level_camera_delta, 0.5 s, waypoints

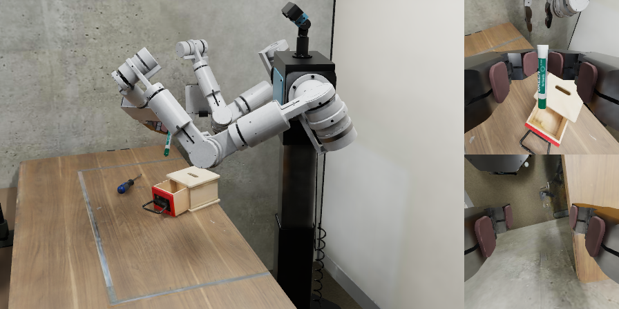R -131 783 2280, -1 100 0, -100 -1 -5, 101. L -228 584 1860, 22 59 78, 96 1 -27, 17. Base. Camera 873, 0 34 94, 100 0 0

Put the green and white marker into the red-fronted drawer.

R500500500 L490610453535502491499 B500500500
